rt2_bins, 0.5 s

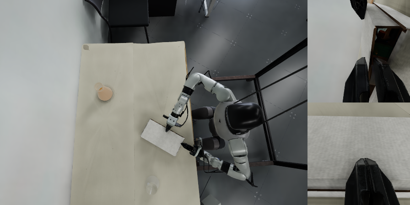R 326 2 83, 49 73 -47, 83 -56 -1, 0. L 238 96 69, 83 -56 -3, -15 -17 -97, 8. Camera 417 89 1143, -2 -25 -97, -100 10 0

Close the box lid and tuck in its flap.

0 128 128 121 128 128 128 255 106 143 143 130 127 129 164
